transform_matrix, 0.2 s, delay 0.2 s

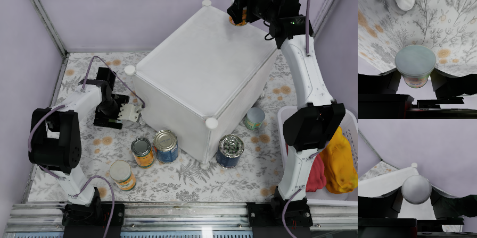R 560 -170 391, 84 49 -21, 51 -86 0, 67. L 358 297 68, 20 -4 -98, -96 18 -20, 75. Camera -178 4 945, 51 2 -86, 1 -100 -2
right matrix: 0.181 0.507 0.843 0.560 0.109 -0.862 0.495 -0.170 0.978 0.002 -0.211 0.391; gripper: 0.067
left matrix: -0.182 -0.963 0.201 0.358 -0.983 0.178 -0.038 0.297 0.001 -0.205 -0.979 0.068; gripper: 0.075

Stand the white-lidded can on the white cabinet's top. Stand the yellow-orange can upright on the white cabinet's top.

right matrix: 0.175 0.435 0.883 0.563 0.086 -0.900 0.426 -0.140 0.981 0.001 -0.195 0.378; gripper: 0.026
left gripper: 0.033
